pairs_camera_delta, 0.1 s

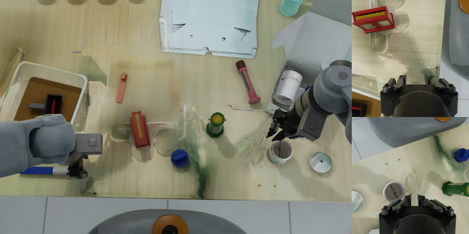R 250 54 1209, -28 38 88, -88 -47 -7, 15. L -236 129 1210, 5 30 95, 5 95 -30, 42. Camera 1251, 0 -32 -95

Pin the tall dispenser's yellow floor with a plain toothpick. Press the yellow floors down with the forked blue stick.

R: position x=+2 y=+5 z=-5 rotation rx=+2.4 ry=+0.7 rz=-5.4 grip=-6 | L: position x=-31 y=+1 z=+0 rotation rx=-1.0 ry=-4.8 rz=+4.2 grip=+1
